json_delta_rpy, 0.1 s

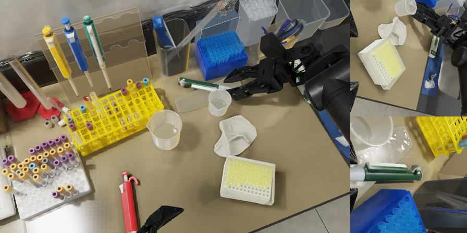R 551 -307 20, 38 66 -65, 84 -54 -6, 34. L 211 -58 200, 33 -76 -56, -92 -40 0, 60. Camera 150 2 832, 40 -15 -90, -35 -94 0

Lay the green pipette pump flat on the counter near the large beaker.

{"right": {"position": {"x": -0.4, "y": -0.1, "z": -0.1}}}
